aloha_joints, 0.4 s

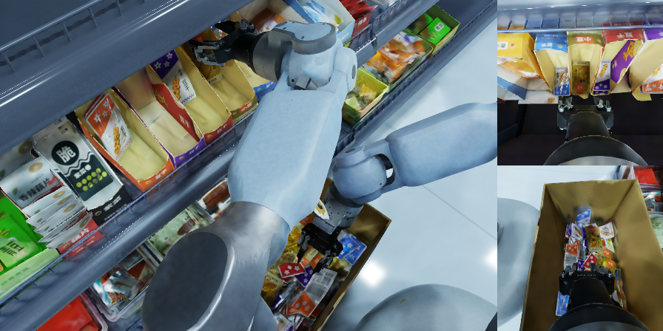R joints -23 62 -51 76 2 -26 -40, 345 -5 276, -5 37 -93, 99 12 0, 37. L joints -2 -81 49 -75 102 -7 64, 728 -69 673, 93 -2 -36, 3 100 1, 70. Camera 228 291 1179, 38 -37 -85, -69 -72 0
[-0.028, -1.417, 0.850, -1.315, 1.773, -0.123, 1.111, 0.68, -0.407, 1.078, -0.893, 1.325, 0.027, -0.452, -0.704, 0.35]

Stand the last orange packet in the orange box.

[0.002, -1.350, 0.891, -1.549, 1.762, -0.109, 1.273, 0.68, -0.407, 1.078, -0.893, 1.325, 0.027, -0.452, -0.704, 0.35]
